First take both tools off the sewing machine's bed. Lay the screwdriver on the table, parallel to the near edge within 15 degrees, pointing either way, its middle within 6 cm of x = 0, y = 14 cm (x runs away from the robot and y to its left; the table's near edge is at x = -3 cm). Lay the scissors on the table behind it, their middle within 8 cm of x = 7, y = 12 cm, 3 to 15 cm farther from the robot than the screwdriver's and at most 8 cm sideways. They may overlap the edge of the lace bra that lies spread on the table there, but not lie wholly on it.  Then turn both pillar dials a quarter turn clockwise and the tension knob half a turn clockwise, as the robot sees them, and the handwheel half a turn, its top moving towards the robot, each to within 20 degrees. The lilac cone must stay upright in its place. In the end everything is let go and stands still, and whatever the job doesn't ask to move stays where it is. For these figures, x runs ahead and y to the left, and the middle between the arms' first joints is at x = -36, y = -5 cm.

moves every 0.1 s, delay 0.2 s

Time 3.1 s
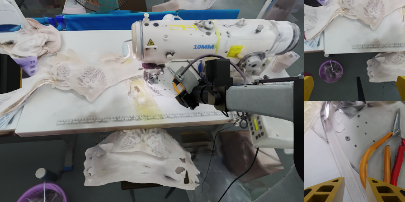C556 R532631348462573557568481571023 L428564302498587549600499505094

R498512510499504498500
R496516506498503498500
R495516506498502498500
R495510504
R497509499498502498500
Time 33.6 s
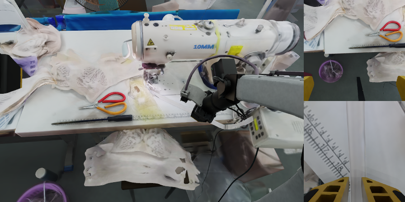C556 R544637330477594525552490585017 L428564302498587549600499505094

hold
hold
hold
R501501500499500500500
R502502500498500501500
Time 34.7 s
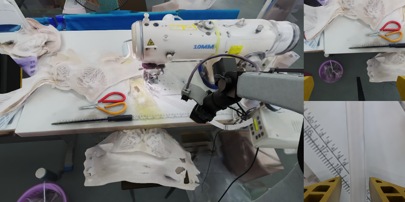C556 R544638330473594522553495585030 L428564302498587549600499505094

R502503500
R502503500
R502503500
R502503500
R502503500
R502503500
R502503500
R502503500
R502503500
R502503500500500498481
R502503500500500498481
R503502500500500498491
R503502500500500498493
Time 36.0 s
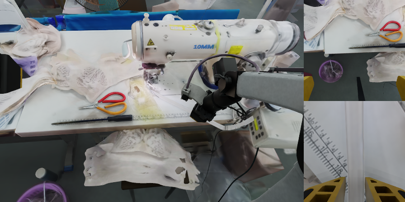C556 R544638330473594522552496585020 L428564302498587549600499505094

R503502500500500498493
R503502500500500498492
R503502500
R503502500
R503502500
R503502500
R503502500
R503502499
R503502500
R503502500
R503502500
R503502500
R503502500
R503502500
R503502500
R503502499
R503502500
R496499498
R488495496500500500490
R483495499500498500490
R478495502500497500490
R479496509500493500490
R483497516500491501504
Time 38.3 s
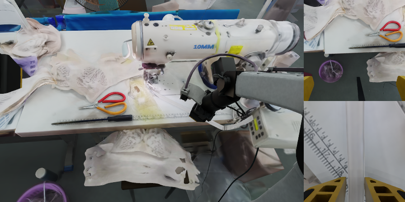C556 R543637330473594522551495586019 L428564302498587549600499505094

R492499520501489501500
R497499520501486501500
R503500517501486500500
R508500516502488500500
R508500510502492500500
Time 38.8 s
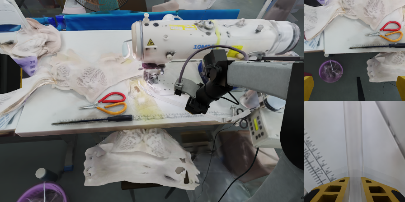C556 R539637336471594518541496591011 L428564302498587549600499505094

R507501506502495499500
R504501502501497499500
R504501501
R504500501
R504500501
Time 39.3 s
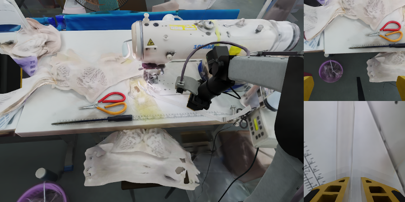C556 R540637339468593517533494594011 L428564302498587549600499505094

R503501501
R502501501
hold
hold
hold
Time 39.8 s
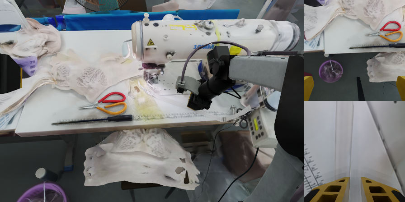C556 R541637340468593517533494594011 L428564302498587549600499505094

R498497500
R498497500
R498497500
R498497500
R498497500
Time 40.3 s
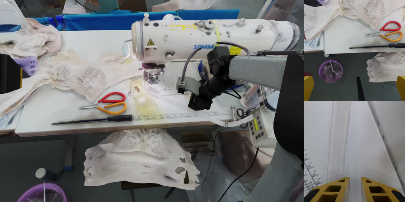C556 R542638340469594516533494594011 L428564302498587549600499505094

R501492495500502501500
R505486490500505501500
R511485482500509502500
R517484476500513503500
R518486478501513503500
R516490482502511503500
R508491491503507503500
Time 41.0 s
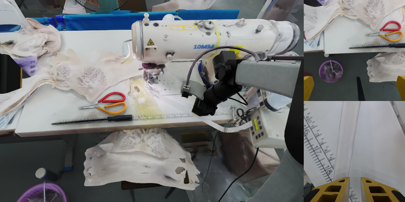C556 R545637333470594515540498592011 L428564302498587549600499505094

R503491498504504502500
R499489503504502502500
R499489504504502502500
R499489504504502502500
R499489504504502502500
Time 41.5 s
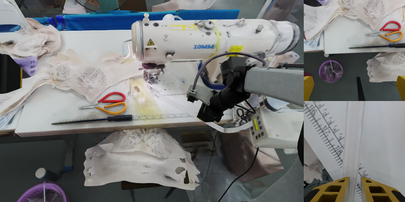C556 R549637328471594515546500589011 L428564302498587549600499505094

R499491504504501502500
R499494503502501502500
R498498500
hold
hold
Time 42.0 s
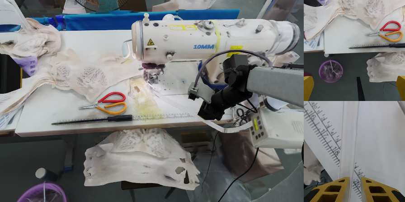C556 R549635329470594519547497588011 L428564302498587549600499505094

hold
hold
hold
R496500498500503500519
R492501497500507501519
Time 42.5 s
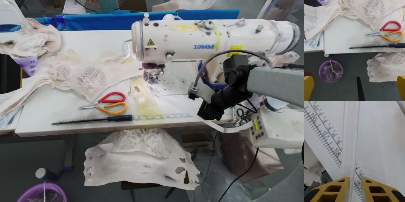C556 R548634329469593519547498588011 L428564302498587549600499505094

R490504497500508501509
R490508497500508501500
R492512497499505500500
R495513497498503500500
R497509498
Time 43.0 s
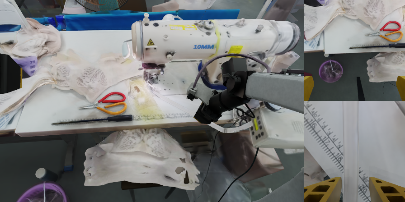C556 R547636328469592523555498584030 L428564302498587549600499505094

R497507499
R497506499
R497506499
R497506499
R497506499
